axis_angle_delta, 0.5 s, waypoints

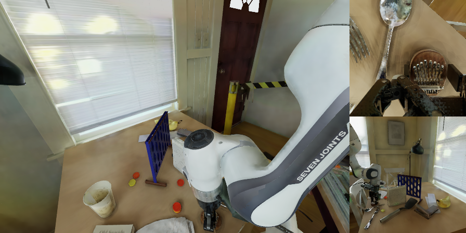R 480 195 17, -16 -4 -99, -18 98 -1, 58. Camera 468 434 537, 42 -77 -47, -89 -45 -6

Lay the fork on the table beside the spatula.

position: -0.1 0.2 -0.1; rotation: 0.88 -0.20 -0.43 0.8; gripper: 6.7
